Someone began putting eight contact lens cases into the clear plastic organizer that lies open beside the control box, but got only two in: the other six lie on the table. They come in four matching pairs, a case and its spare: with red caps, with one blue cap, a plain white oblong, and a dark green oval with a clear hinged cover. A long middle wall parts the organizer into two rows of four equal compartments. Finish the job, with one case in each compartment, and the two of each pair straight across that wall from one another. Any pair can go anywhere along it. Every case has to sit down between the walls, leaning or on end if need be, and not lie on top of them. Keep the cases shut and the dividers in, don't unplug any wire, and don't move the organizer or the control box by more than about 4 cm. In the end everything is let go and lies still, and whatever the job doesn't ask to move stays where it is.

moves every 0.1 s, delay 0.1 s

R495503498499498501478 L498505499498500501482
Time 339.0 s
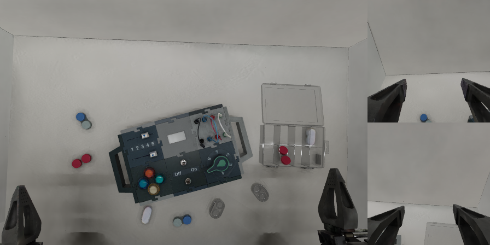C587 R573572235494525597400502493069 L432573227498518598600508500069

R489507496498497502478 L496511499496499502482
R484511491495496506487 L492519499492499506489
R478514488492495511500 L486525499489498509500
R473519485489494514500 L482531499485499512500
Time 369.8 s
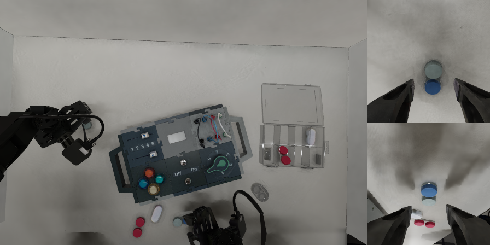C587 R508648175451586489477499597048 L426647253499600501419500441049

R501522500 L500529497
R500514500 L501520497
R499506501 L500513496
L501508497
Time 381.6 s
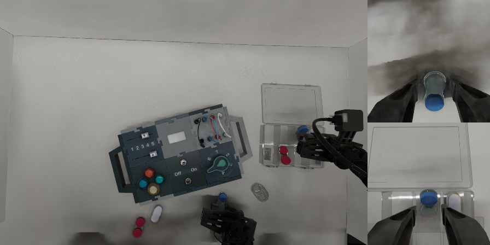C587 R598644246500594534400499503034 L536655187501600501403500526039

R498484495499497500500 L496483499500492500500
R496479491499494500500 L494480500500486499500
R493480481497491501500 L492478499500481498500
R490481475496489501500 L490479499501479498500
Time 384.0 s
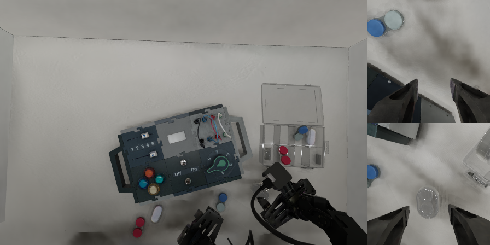C587 R567645202486599491420483443055 L511638185499600501443500418039

R498502499 L484488504500477498500
L483489504500476499500
L483489504501476499500
L482490503501477499500
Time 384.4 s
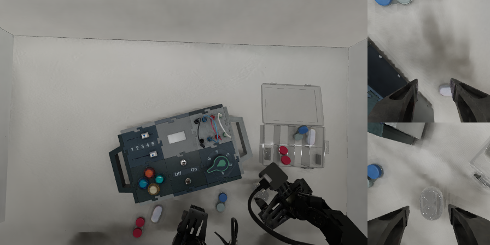C587 R566646201485598490420482442055 L505635185499600500469500405039

L482491504501477499500
L482491504500477499500
L482491504501477499500
L482491504501477499500
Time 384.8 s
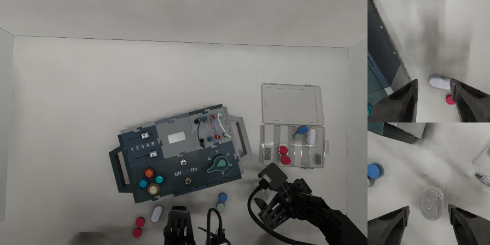C587 R566646201485598490421482442055 L499632186499600500496500400039

L482491503501477499500
L482492504500477500500
L481493504500477500500
L481493504500477500500
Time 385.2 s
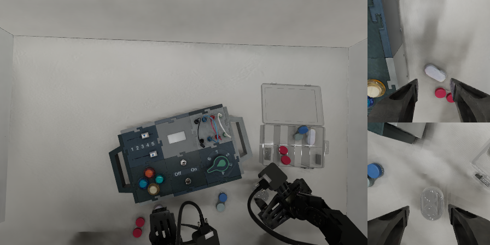C587 R566646201485598490421482442055 L493629186500600501524501403039

L481493504500476499500
L481493504501476500500
L481494504500476500500
L481494504500477500500
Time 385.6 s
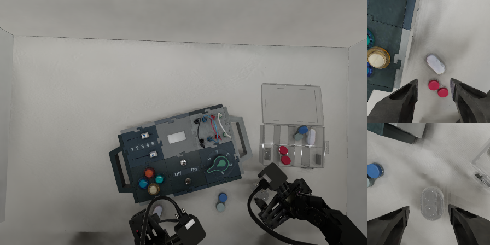C587 R566646201485598490421482442055 L487627186500600501551501414039

L481494504500477500500
L481494504501477500500
L481495504500477500500
L480495504500477500500
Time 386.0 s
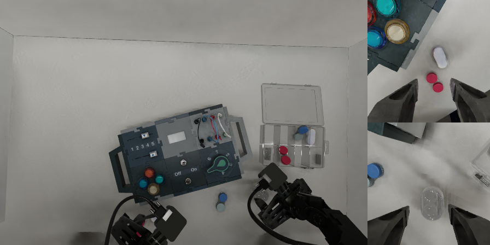C587 R566646201485598490421482442055 L482625187500600501573501431039

L480495504500477500500
L480496503500477500500
L482496503500478500500
L483497503500481501500
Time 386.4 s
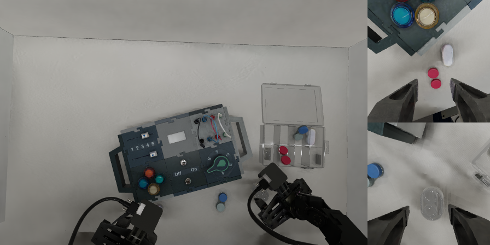C587 R566646201485598490421482442055 L476623188500600501589500454039

L486498503500485501500
L491499502500490500500
L491500502500491501500
L491500502500490501500
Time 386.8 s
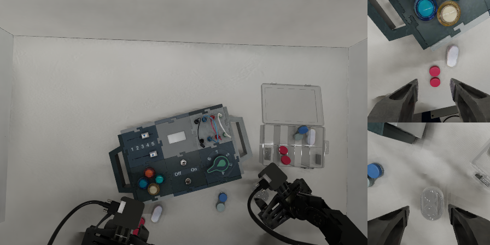C587 R566646201485598490421482442055 L472621188500600501595500469039

L490500502500489501500
L489500503500489500500
L490500502500491500500
L493501502499495501500
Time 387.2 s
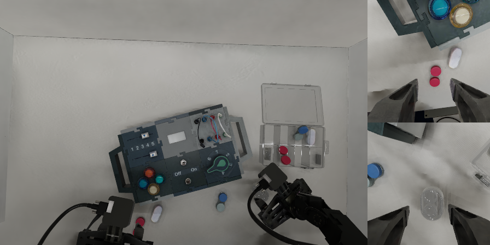C587 R566646201485598490421482442055 L470621188500600501598500480039

L497501501
L498502501
L498502501
L499502502
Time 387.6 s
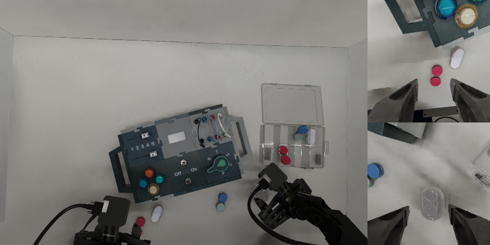C587 R566646201485598490421482442055 L469621188500600501598500483039

L499502501
hold
hold
hold
